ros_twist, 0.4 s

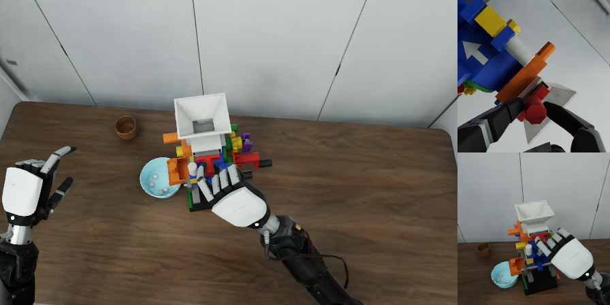R 413 13 289, 89 45 -8, -27 65 72, 19, tips -2 136 179, -6 172 175, -16 123 108, -30 128 112, -51 130 118. L 405 321 247, 67 -45 -59, 54 -24 80, 74, tips 53 114 170, 50 208 163, 39 129 100, 54 131 101, 76 130 103. Camera 102 -56 1005, 44 4 -90, 8 -100 0

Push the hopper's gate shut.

right_twist: {linear: {x: 0.023, y: 0.004, z: 0.000}, angular: {x: 0.00, y: 0.00, z: 0.00}}
right_gripper: {position: 0.000}
right_thumb: {thumb_x: 0.000, thumb_y: 0.000, thumb_z: 0.000}
right_index: {index_x: 0.000, index_y: 0.000, index_z: 0.000}
right_middle: {middle_x: 0.000, middle_y: 0.000, middle_z: 0.000}
right_ring: {ring_x: 0.000, ring_y: 0.000, ring_z: 0.000}
right_little: {little_x: 0.000, little_y: 0.000, little_z: 0.000}
left_twist: {linear: {x: 0.000, y: 0.000, z: 0.000}, angular: {x: 0.00, y: 0.00, z: 0.00}}
left_gripper: {position: 0.079}
left_thumb: {thumb_x: 0.000, thumb_y: 0.000, thumb_z: 0.000}
left_index: {index_x: 0.000, index_y: 0.000, index_z: 0.000}
left_middle: {middle_x: 0.000, middle_y: 0.000, middle_z: 0.000}
left_ring: {ring_x: 0.000, ring_y: 0.000, ring_z: 0.000}
left_little: {little_x: 0.000, little_y: 0.000, little_z: 0.000}
